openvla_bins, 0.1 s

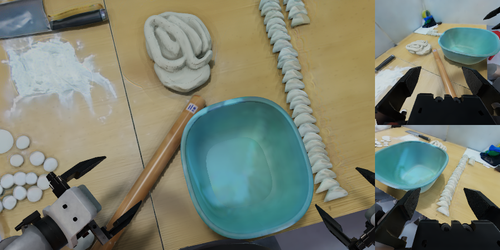R 242 105 603, -54 -58 62, 75 -66 4, 82. L -103 88 578, 66 -49 57, 64 76 -9, 82. Camera 723, 0 -25 -97

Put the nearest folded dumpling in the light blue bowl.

128 127 128 128 128 128 255 128 128 128 128 128 128 255
